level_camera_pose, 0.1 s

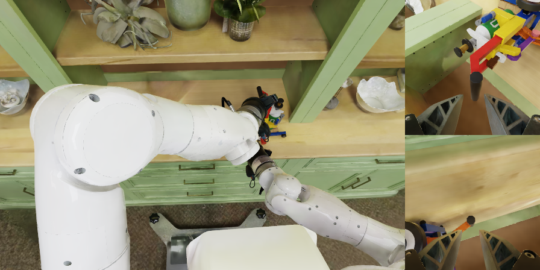R 162 758 422, -23 47 85, -95 -29 -10, 25. L 190 577 464, 42 49 76, -70 71 -7, 27. Camera 809, 0 87 50, 100 0 0
R541690355477547585405471490025 L547644366542549576430571493027

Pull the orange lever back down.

done
